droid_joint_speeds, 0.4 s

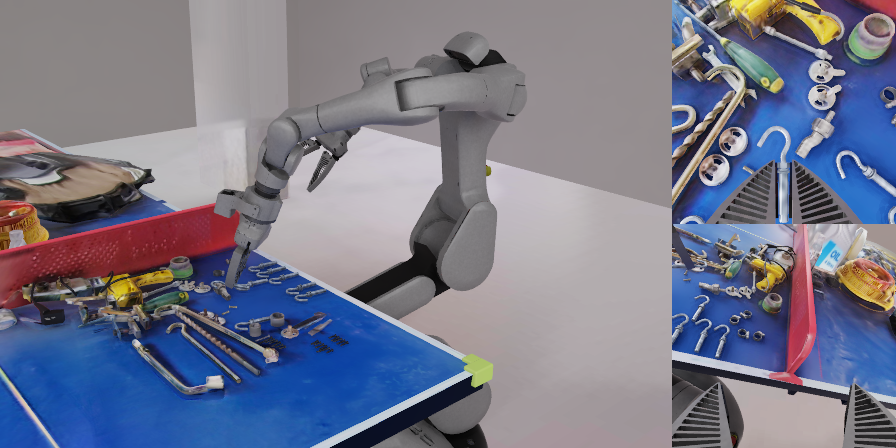R joints -138 -62 64 -167 114 -63 -55, 367 -254 196, 75 4 -66, 34 -87 34, 119. L joints -18 32 118 -81 -116 49 12, 630 88 66, 30 -21 -93, -57 -82 0, 12. Camera 957 1689 795, -32 -88 -34, -94 34 0

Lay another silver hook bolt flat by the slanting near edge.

[0.00, 0.00, 0.00, 0.00, 0.00, 0.00, 0.00, 0.01, 0.03, 0.17, -0.04, -0.44, -0.87, -0.46, 1.09, 1.00]
